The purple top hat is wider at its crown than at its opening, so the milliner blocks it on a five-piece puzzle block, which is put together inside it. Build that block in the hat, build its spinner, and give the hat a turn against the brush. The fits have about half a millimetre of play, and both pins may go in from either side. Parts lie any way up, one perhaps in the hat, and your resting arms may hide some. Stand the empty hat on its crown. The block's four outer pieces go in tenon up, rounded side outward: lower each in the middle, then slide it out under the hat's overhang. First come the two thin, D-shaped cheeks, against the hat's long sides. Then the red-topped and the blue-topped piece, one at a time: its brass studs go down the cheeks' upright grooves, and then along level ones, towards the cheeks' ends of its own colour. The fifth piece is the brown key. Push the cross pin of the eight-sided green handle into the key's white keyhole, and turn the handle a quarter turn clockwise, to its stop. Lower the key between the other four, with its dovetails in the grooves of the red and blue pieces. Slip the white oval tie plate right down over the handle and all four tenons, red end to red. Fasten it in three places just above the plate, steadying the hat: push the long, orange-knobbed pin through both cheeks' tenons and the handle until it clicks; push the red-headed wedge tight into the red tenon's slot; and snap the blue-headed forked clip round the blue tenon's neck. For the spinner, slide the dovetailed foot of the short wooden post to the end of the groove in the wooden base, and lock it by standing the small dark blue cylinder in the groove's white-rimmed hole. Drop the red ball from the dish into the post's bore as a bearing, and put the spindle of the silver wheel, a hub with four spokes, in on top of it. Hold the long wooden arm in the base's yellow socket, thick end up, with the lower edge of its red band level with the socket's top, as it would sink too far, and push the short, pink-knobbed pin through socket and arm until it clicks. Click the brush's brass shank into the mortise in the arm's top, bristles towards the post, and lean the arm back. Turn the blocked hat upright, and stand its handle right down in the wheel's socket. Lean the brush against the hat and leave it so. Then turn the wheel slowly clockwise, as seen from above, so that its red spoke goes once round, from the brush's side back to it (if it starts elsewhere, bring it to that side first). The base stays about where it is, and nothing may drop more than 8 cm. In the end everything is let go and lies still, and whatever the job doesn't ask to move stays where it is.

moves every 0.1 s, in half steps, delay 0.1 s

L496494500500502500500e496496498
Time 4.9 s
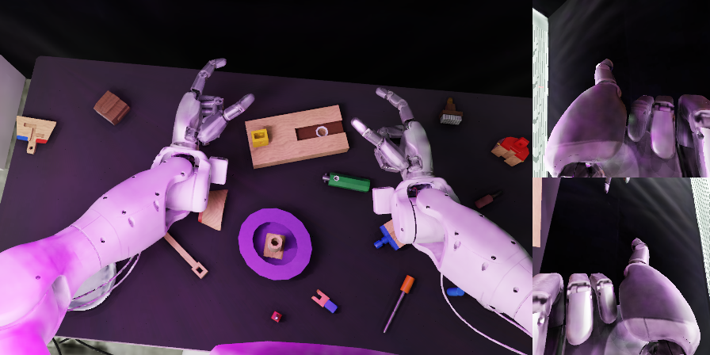C576 R542696328416499555453449428095e607654223 L485697342586494551454536581098e413656244

L484480500504506502500e483488494
L468460497507514505500e464474488
L453444491509520511500e449462479
L438432485512524515500e438452470
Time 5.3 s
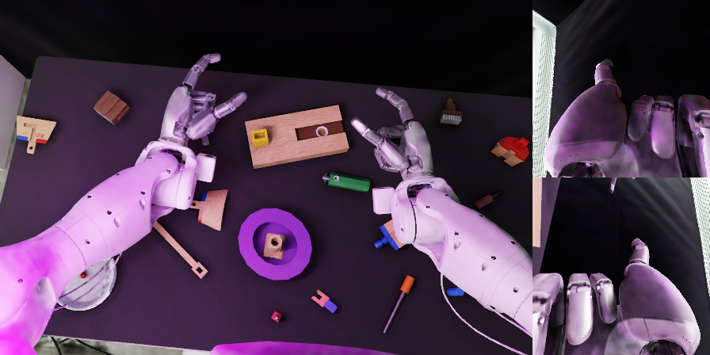C576 R542696328416499555453449428095e607654223 L480691341590495544460532586098e407652242

L427430472510528519500e431444459
L417432457507530527500e427438443
L409440441504530536500e428436429
L397448427501528542500e433434417
